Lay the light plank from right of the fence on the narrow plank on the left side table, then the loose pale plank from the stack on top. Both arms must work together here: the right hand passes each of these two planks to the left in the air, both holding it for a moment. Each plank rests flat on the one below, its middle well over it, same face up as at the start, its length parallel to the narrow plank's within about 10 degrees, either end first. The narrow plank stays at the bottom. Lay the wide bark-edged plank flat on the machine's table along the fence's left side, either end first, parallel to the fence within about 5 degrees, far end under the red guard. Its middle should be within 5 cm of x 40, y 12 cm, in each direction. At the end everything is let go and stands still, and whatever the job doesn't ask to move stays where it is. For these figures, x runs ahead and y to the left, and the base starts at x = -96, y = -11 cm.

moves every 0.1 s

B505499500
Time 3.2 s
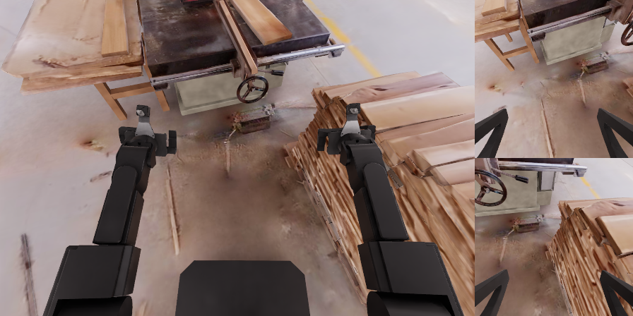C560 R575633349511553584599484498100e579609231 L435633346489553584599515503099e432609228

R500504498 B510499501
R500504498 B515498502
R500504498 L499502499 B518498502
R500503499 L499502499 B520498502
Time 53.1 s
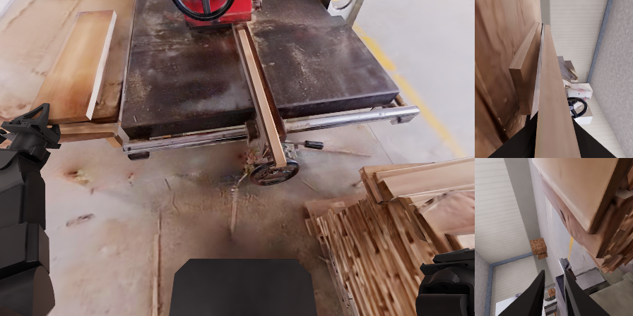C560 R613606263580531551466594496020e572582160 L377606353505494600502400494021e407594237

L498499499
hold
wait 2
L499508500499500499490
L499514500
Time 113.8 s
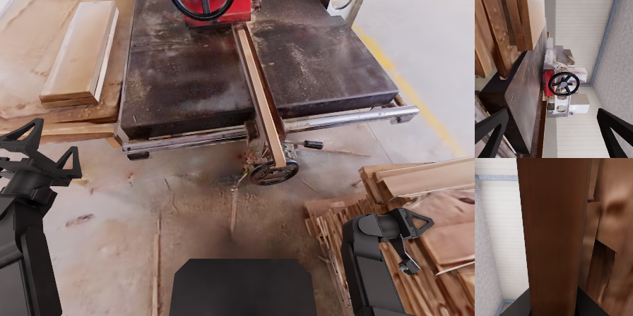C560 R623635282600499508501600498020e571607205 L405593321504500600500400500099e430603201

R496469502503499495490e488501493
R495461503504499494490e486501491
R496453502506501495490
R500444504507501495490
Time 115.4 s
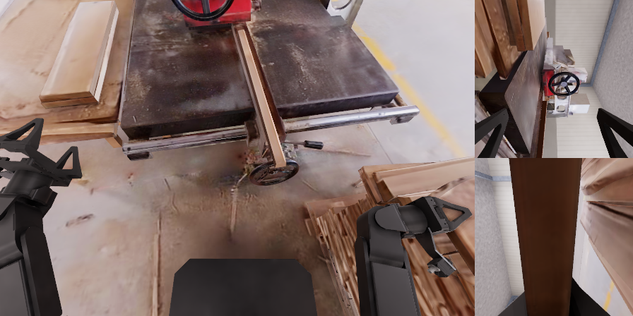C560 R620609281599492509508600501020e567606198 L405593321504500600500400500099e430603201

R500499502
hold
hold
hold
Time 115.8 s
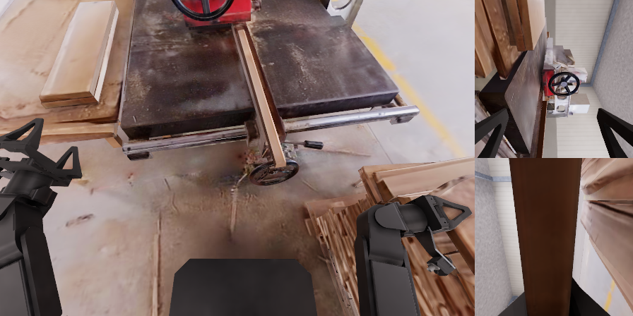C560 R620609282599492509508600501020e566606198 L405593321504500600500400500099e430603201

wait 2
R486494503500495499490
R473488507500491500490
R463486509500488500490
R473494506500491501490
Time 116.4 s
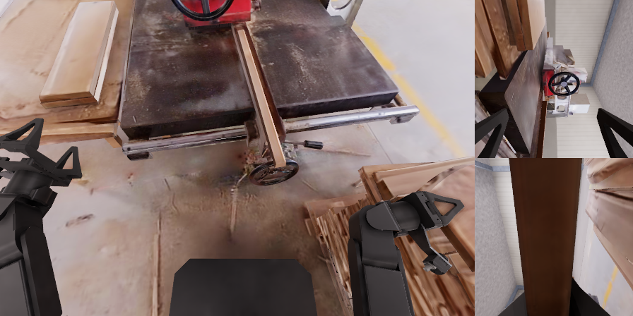C560 R612604285598490519510599503020e564606196 L405593321504500600500400500099e430603201

R475494504500492501490
R472492504499490501490
R463488505499488501490e503496488
R473493506500491502490e507498494
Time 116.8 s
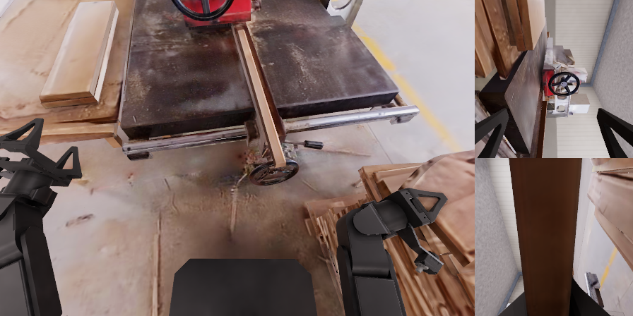C560 R601601287595492530508600503020e563605193 L405593321504500600500400500099e430603201

R475491506500491500490
R474488505500490499490
R466485506501488500490
R474492506500491501490e508500499
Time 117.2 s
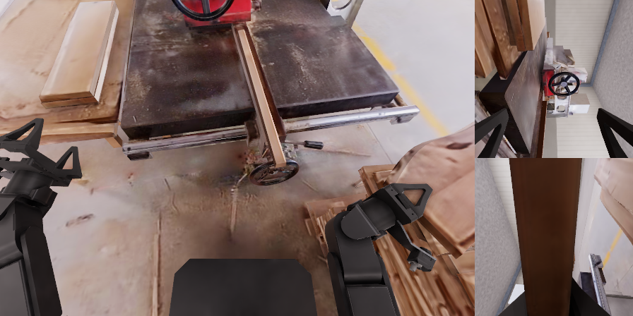C560 R593596289591490540509600504020e564604192 L405593321504500600500400500099e430603201

R474494505500492501490e508500501
R471492506499490500490
R464487508500487500490
R473492506501491502490
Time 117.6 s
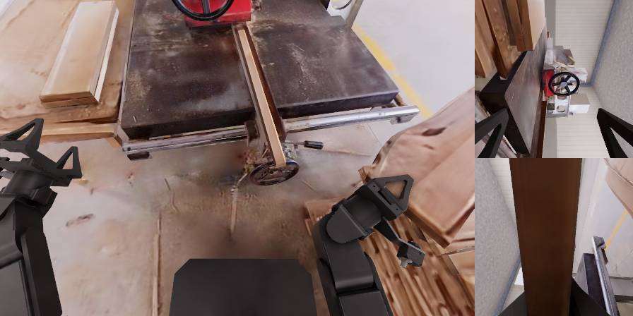C560 R581591293584490553509600505020e565604193 L405593321504500600500400500099e430603201

R474495504500492502490e506501504
R470494504499491501490e507502505
R460489510500486501490
R471492508501490501490
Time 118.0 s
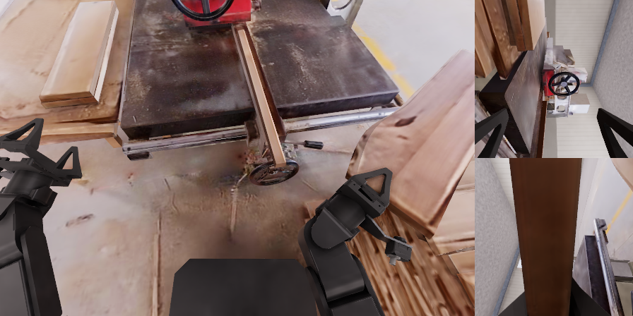C560 R570589295577491563508600504020e566605194 L405593321504500600500400500099e430603201

R474494506501492502490
R470493507501491501490e503504512
R459490510501487502490e503505516
R455491514501484501490
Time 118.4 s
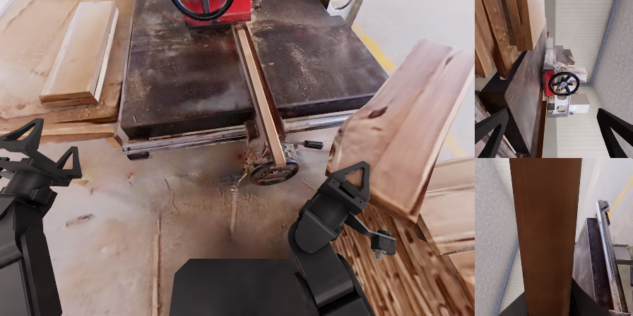C560 R561587297571492570507600504020e567606197 L405593321504500600500400500099e430603201

R458492511501486501490
R461493509501488501490
R459494510501487502490
R456495511501486502490e498506522
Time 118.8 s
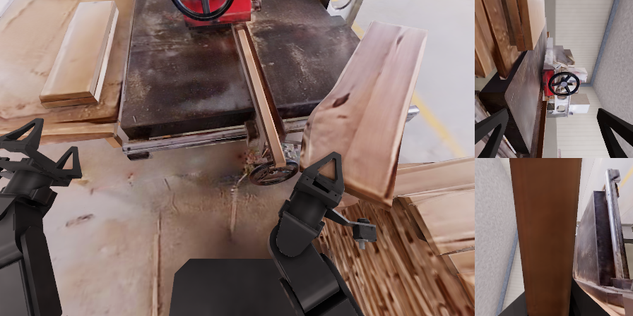C560 R545584301555491583507600506020e566607202 L405593321504500600500400500099e430603201

R454497511500486503490e497506525
R453500512499485502490
R455503511499486501490
R454504510499486501490
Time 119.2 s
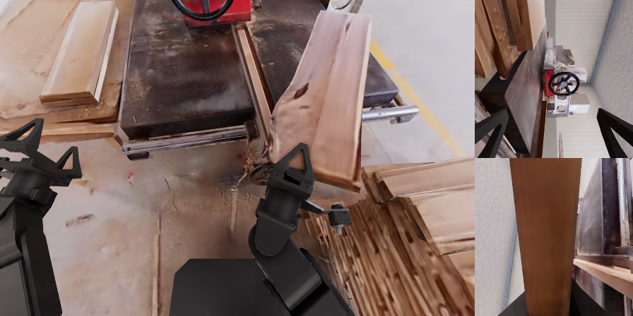C560 R532583305542491590505600507020e566609209 L405593321504500600500400500099e430603201

R467503507499490501490
R466502507499490502490e496504520
R461501508499489503490e495504524
R453500511501485501490
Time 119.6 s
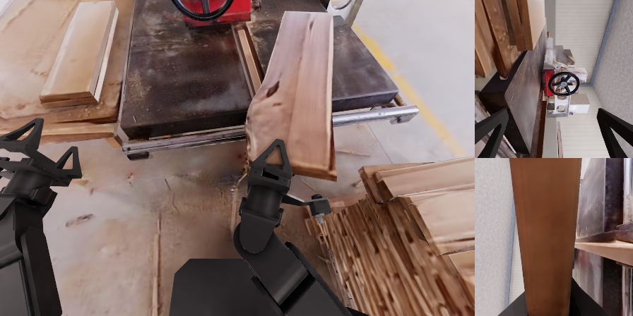C560 R520583309528493596504600506020e565610216 L405593321504500600500400500099e430603201

R464500506501489501490
R466503505499490502490
R461503507498489502490
R453500510499486502490
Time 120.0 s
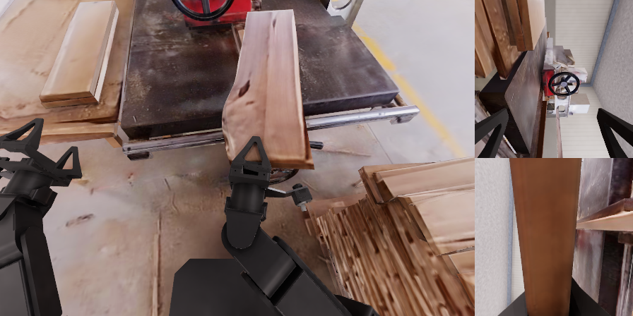C560 R509585312515494599504600505020e564610221 L405593321504500600500400500099e430603201

R462496506501490503490e491501526
R464498505501490503490e493500527
R461501509501488502490
R462503509500488501490
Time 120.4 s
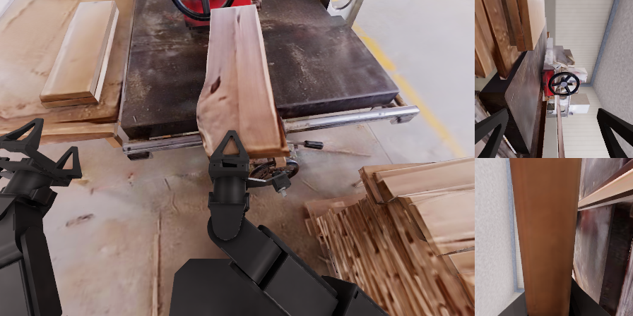C560 R498586315501493600502600506020e563610230 L405593321504500600500400500099e430603201

R464512506499490501490
R468517507499492503490
R478524511499495502490e497499520
R485529511e500498519
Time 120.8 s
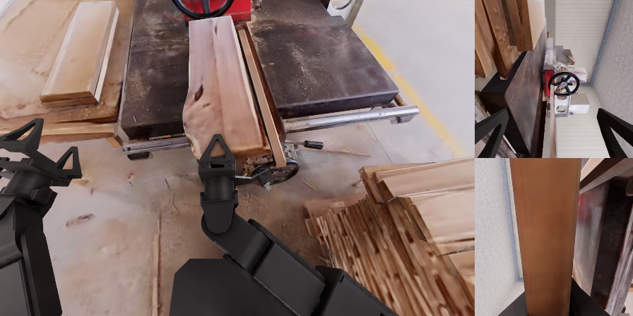C560 R491594319494495600500600506020e563610234 L405593321504500600500400500099e430603201

R490529509
R492527508500499500490
R491523506
R491511504
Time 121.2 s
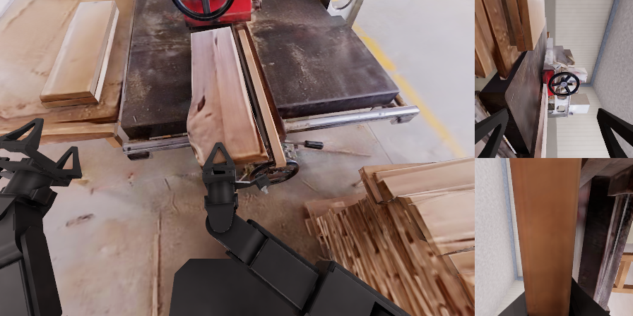C560 R491605321493495600502600505020e564609237 L405593321504500600500400500099e430603201

R491505505
R491503505501499503490
R492504506e497498515
R492505505e497499514
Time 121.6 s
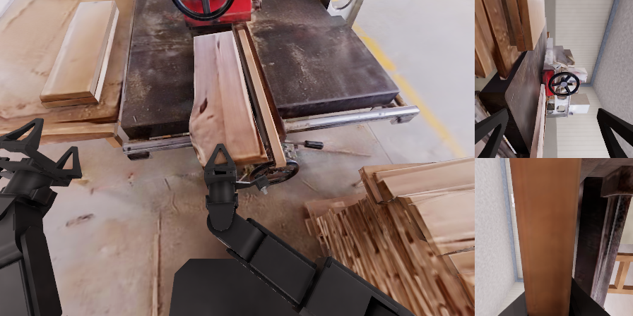C560 R493608323495495600501600505020e565609238 L405593321504500600500400500099e430603201

R492504504
R488503501
R487503501
R487503502
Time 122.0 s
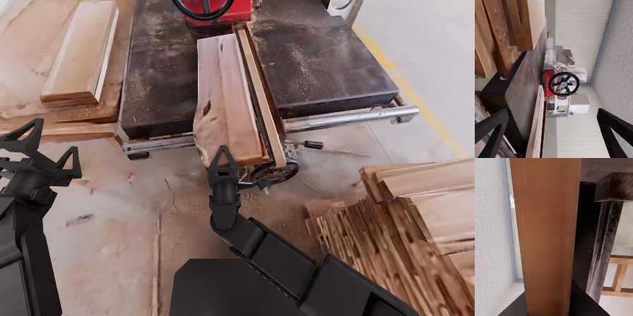C560 R494612323495495600503600506020e565609239 L405593321504500600500400500099e430603201

R488499502
R487495501500499503490
R487493501501499503490
R486493501501498503490e494499509
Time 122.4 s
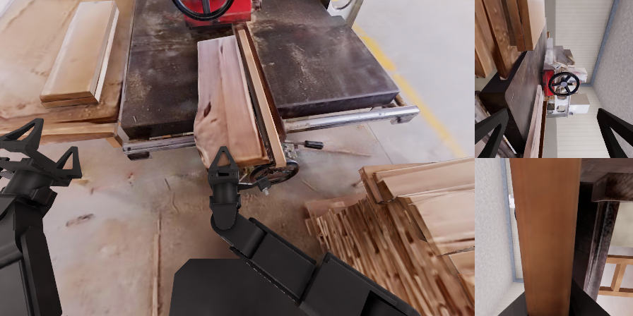C560 R494613324495495600503600505020e565609240 L405593321504500600500400500099e430603201

R486493501501498503490e494499509
R487492500501498503490
R490494500
R493497499
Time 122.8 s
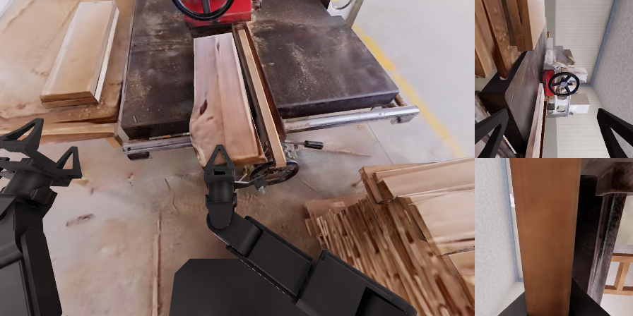C560 R491611324495494600501600506020e564609241 L405593321504500600500400500099e430603201

R496499499
hold
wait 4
R499505510499500500490
R499511520
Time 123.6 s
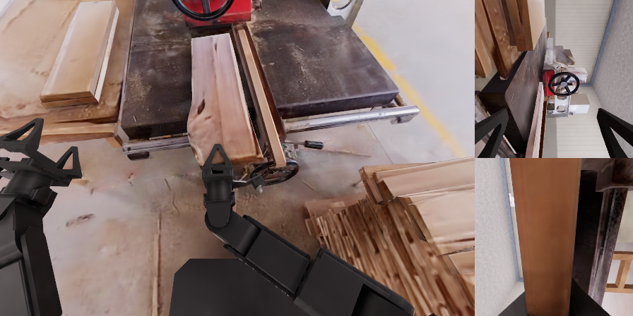C560 R489612325493495600499600505020e563608243 L405593321504500600500400499099e430603201

R499514526498500498490
R501514527497501498490
R504514526498502499490
R504513525498502499490
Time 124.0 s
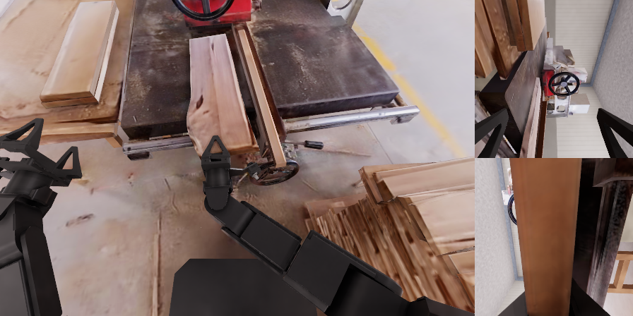C560 R488615335492496600500600504020e560607250 L405593321504500600500400499099e430603201

R503514524496502498490e496494520
R502516523495501499490e496494521
R502517522497501497490
R501521519496501496490
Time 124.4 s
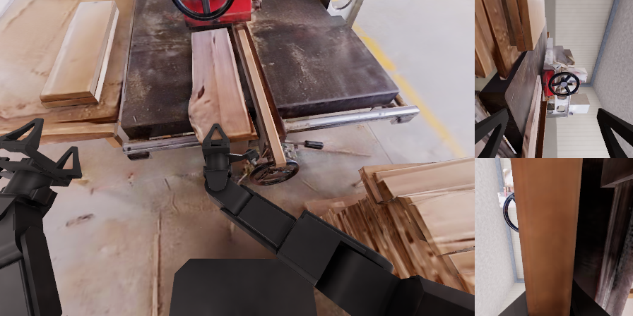C560 R488616344494497600499600503020e558604258 L405593321504500600500400499099e430603201

R499519517496501497490
R502516516496501498490
R505517513496501498490
R508516508497502498490e503496510
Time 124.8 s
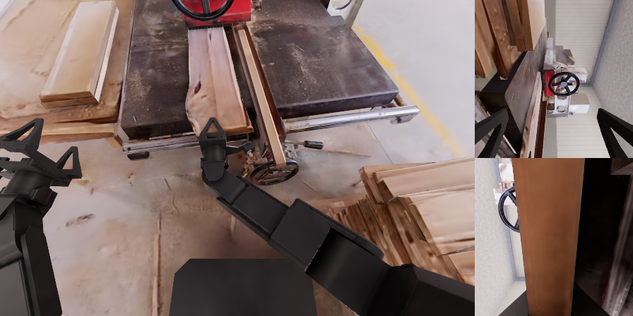C560 R485617350493498600499600502020e554602263 L405593321504500600500400499099e430603201

R508516507496502498490e503496510
R506515507497501496490
R508517506497501497490
R506517506497501497490
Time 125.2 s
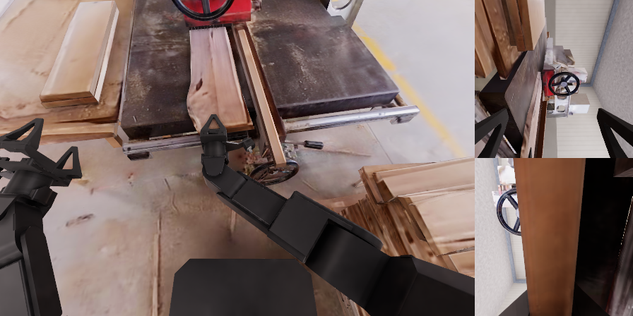C560 R486617354493498600499600502020e554600267 L405593321504500600500400499099e430603201

R505515506497501498490
R504514506497501498490
R504514503497501498522e501497507
R505514501497501498522e502498505
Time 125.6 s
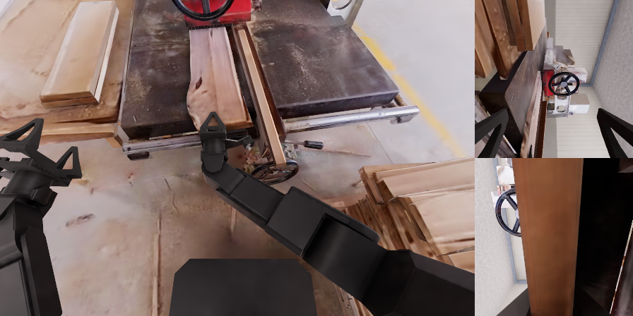C560 R485616356493498600498600502030e553599269 L405593321504500600500400499099e430603201

R505514500497500496518
R510520498496501496500
R510520497496502497500
R510520497496502497500
R509520497496501497500
R508519497496501497500
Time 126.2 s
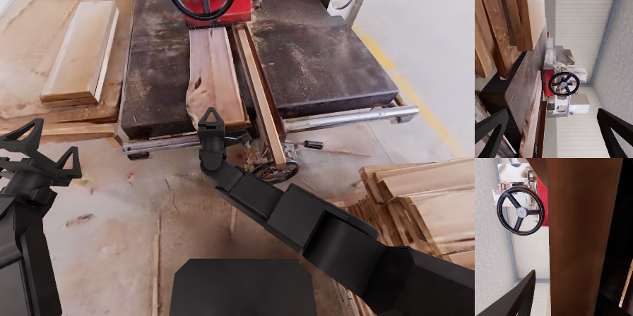C560 R484616356493497600498600503041e553598270 L405593321504500600500400499099e430603201

R507515497497501498500
R507511499
R505509499
R503507499
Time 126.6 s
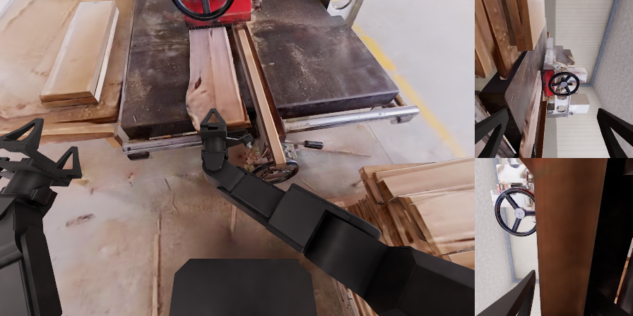C560 R485617356493498600500600502040e554598270 L405593321504500600500400499099e430603201

R501505498
R501504499
R501503500
hold
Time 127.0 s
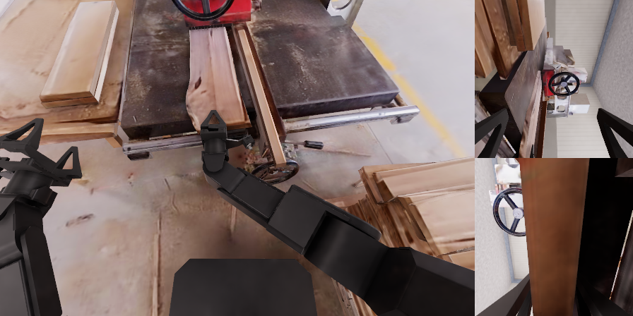C560 R486618356493499600500600501040e554599270 L405593321504500600500400499099e430603201

hold
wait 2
R503499485
R505497470
R502496474
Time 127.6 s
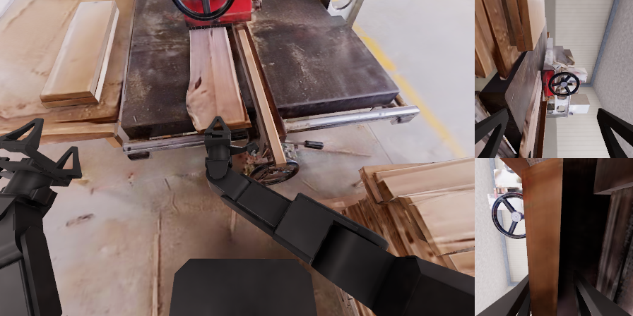C560 R489620350495501600501600499041e557601265 L405593321504500600500400499099e430603201

R497491473502498502500
R498490468
R501490470497499500486
R504495480492501499486
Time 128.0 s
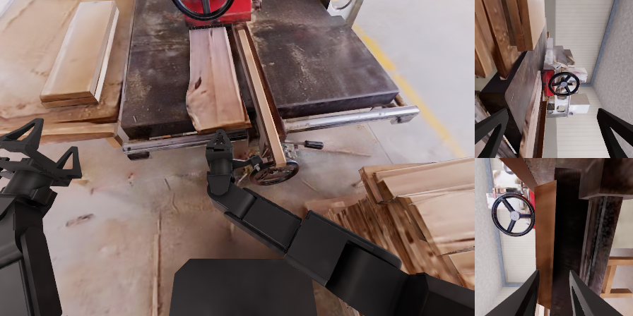C560 R491621340497507600505600493029e562604259 L405593321504500600500400499099e430603201

R505484493491502501477
R504482497490503501484e507498504
R505480509495503502492e503496511
R499484517500500501500
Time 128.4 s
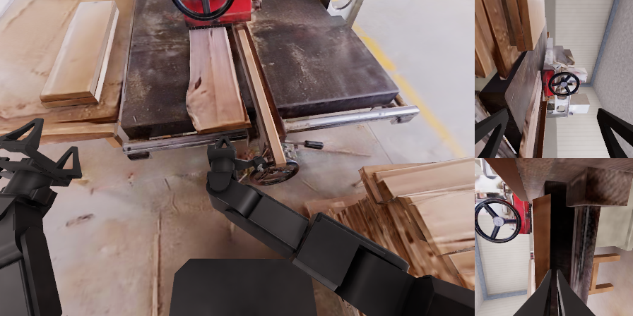C560 R493621338501521598505598479006e564604258 L405593321504500600500400499099e430603201

R497487525
R494491526
R492495526
R492495527
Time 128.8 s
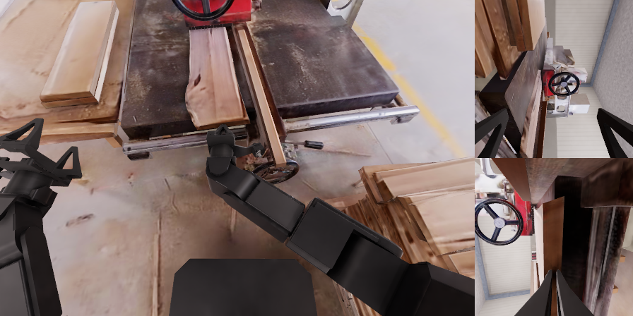C560 R492618348500521598504598479005e562601264 L405593321504500600500400499099e430603201

R495495526
R495495524
R495496519
R495495516
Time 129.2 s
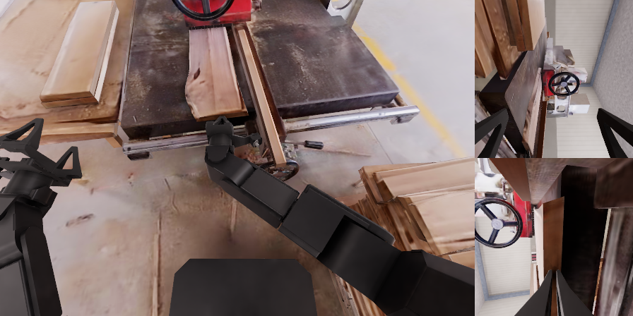C560 R491618355501521598505598479005e559599269 L405593321504500600500400499099e430603201

R495495515
R495495515
R495495515
R496495515
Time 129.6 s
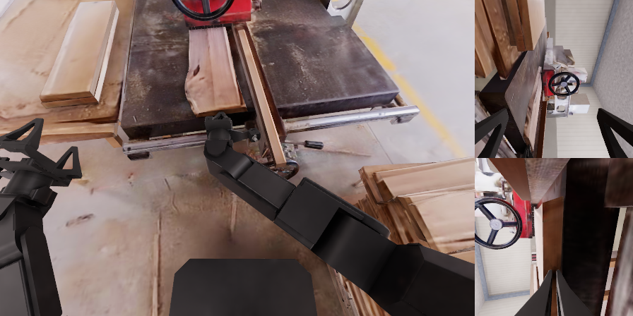C560 R491619359500521598505598479005e557598271 L405593321504500600500400499099e430603201

R495491496
R494488478503501501500
R490483472505499503500
R490487465504496502512
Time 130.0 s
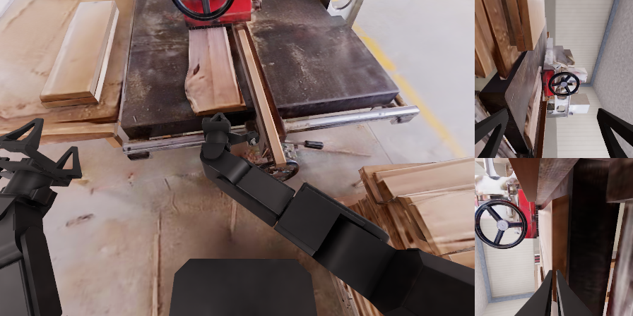C560 R490615355503519598503598481005e557599269 L405593321504500600500400499099e430603201

R494485464505496501512
R494480463506496502506
R492485475504496502500
R493482475505494502540
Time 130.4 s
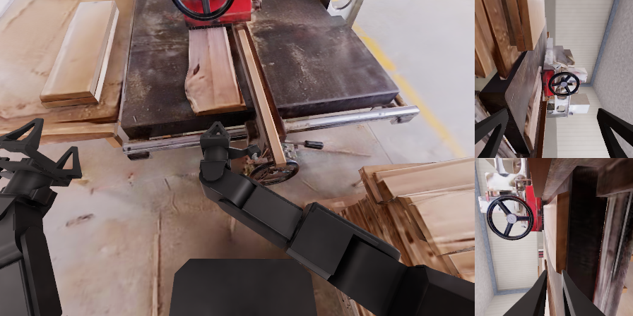C560 R489611342498514599503599486023e562602262 L405593321504500600500400499099e430603201

R497477472507493502540
R497477466506493503528
R495484474504495502508
R494475467507492503540
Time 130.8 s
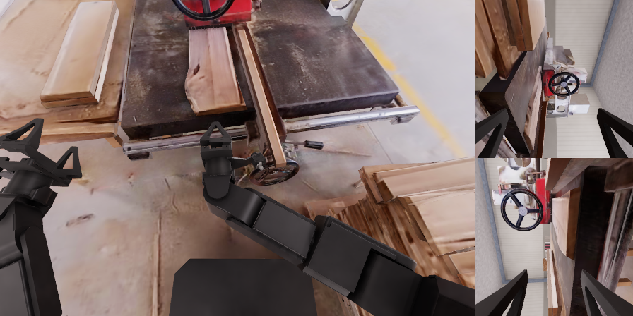C560 R489605332491507599503600493065e568603258 L405593321504500600500400499099e430603201

R497467456510489503540
R499478465506492503528
R497489484502496503509
R494491497
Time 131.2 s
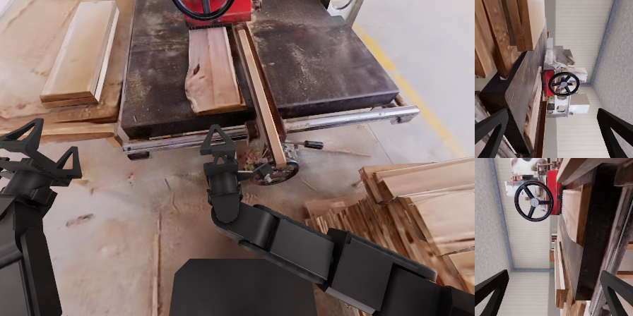C560 R490601322484501599502600499100e574604254 L405593321504500600500400499099e430603201

R494494497
R495494497
R495494498
R495495498
R496496498
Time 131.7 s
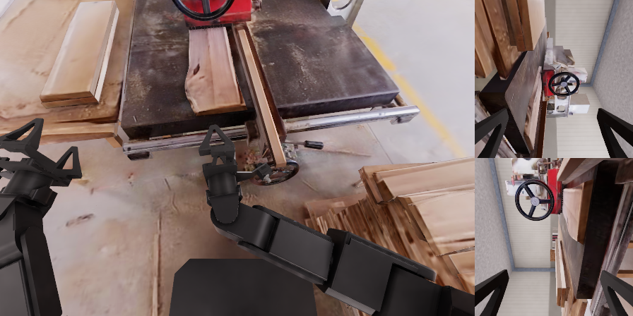C560 R490600322483501599501600499100e574604254 L405593321504500600500400499099e430603201

R497497499
R499498500
hold
hold
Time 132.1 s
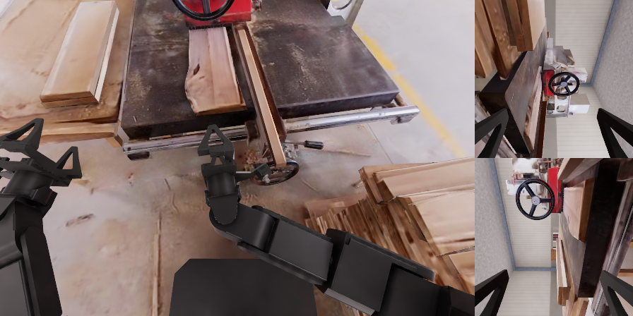C560 R489600321483501599500600499100e573604254 L405593321504500600500400499099e430603201

hold
hold
hold
hold
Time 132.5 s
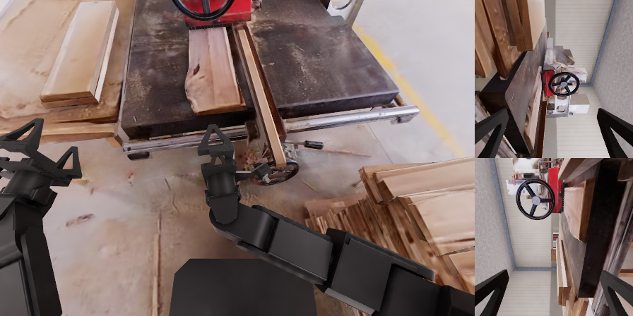C560 R489599322483501599501600500100e573604255 L405593321504500600500400499099e430603201

hold
hold
hold
hold
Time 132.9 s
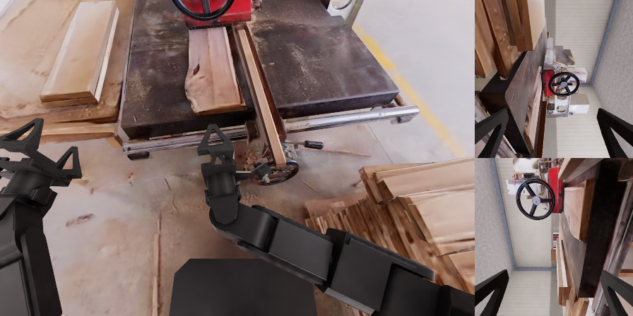C560 R489599322483500599501600500100e573604255 L405593321504500600500400499099e430603201

hold
hold
hold
hold
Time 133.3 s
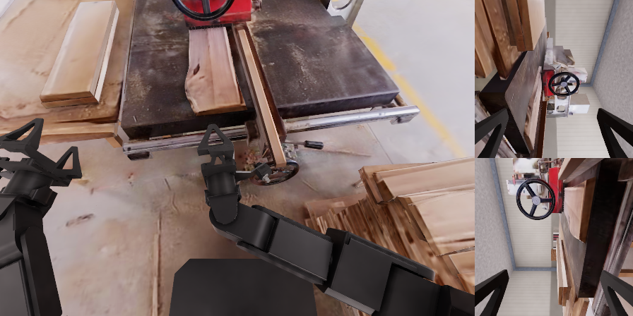C560 R489599322483500599501600500100e573604255 L405593321504500600500400499099e430603201

done
